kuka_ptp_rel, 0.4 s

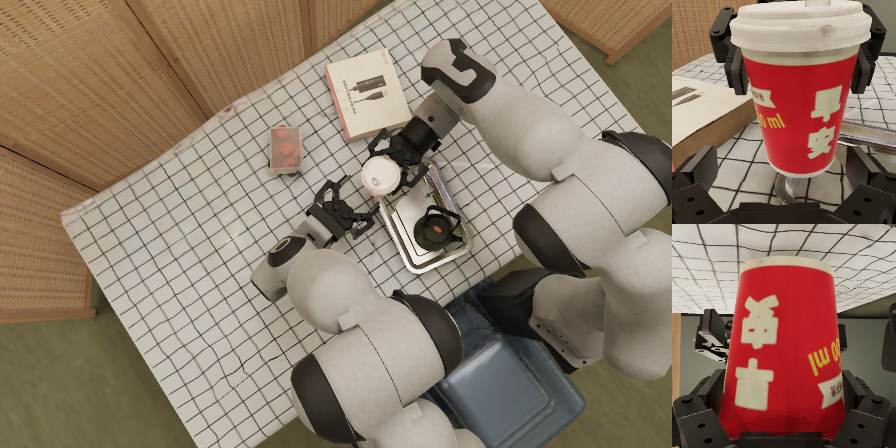R joints 34 36 -38 -121 84 82 -19, 478 -29 145, -21 94 -28, -98 -21 1, 70. L joints -18 29 14 -136 -105 103 117, 482 8 99, 21 -94 -26, -98 -22 0, 85. Camera 318 198 1198, 12 -9 -99, -55 -83 0

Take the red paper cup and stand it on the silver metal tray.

R: PTP_REL {A1 -0.76, A2 -2.01, A3 -2.93, A4 -6.13, A5 -0.71, A6 0.35, A7 -3.47}
R: GRIP(70.6)
L: PTP_REL {A1 2.20, A2 -0.20, A3 1.50, A4 -0.93, A5 3.11, A6 -1.69, A7 0.68}
L: GRIP(84.7)
